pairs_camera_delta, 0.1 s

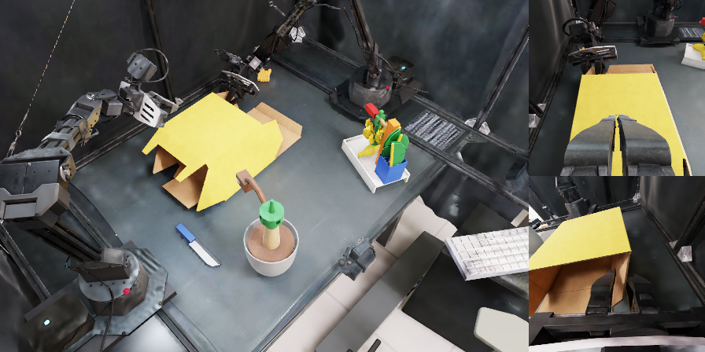R -134 -210 1274, -59 79 -17, -70 -40 59, 7. L -226 -172 1025, 60 -14 79, 71 54 -45, 0. Camera 918, 0 -63 -78

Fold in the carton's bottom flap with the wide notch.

R: position x=+9 y=+2 z=-7 rotation rx=+3.7 ry=-3.0 rz=+2.5 grip=-7 | L: position x=+0 y=+0 z=+0 rotation rx=+0.0 ry=+0.0 rz=+0.1
